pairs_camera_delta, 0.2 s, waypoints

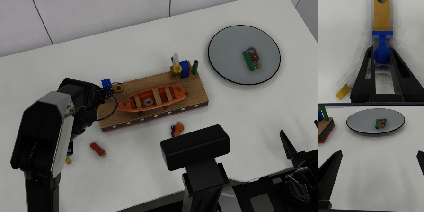R 360 62 870, -29 -82 50, 96 -23 17, 96. L -298 108 938, -65 45 61, -18 -87 45, 22. Camera 902, 0 -45 -89

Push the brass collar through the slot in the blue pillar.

L: position x=+0 y=-11 z=-21 rotation rx=-0.2 ry=+2.3 rz=+1.5 grip=-22
